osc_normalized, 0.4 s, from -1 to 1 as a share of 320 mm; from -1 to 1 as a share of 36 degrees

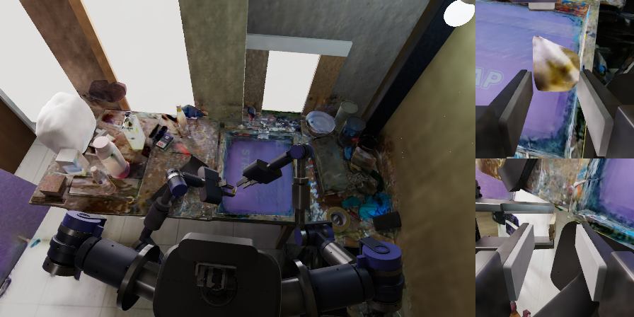R 421 -25 248, -16 66 -73, 19 -71 -68, 30. L 400 21 214, 18 -70 -69, -97 -25 0, 31. Camera -150 -40 1371, 53 4 -85, 10 -100 2

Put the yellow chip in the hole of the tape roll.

[-0.023, 0.051, -0.043, -0.002, 0.003, 0.003, 0.34, 0.000, 0.000, 0.000, 0.000, 0.000, 0.000, 0.67]
